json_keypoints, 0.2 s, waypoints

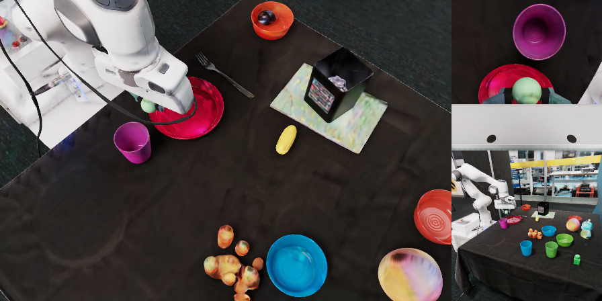R 334 -48 142, -1 2 -100, -96 -27 0, 35. Camera 749 -270 775, -31 34 -89, 74 67 0
{"arm": {"points": [334.9, -49.7, 262.2, 360.4, -40.5, 142.1, 307.7, -55.1, 142.3]}}

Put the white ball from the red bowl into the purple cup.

{"arm": {"points": [336.3, -85.5, 263.1, 359.7, -79.0, 143.0, 312.0, -92.3, 143.2]}}
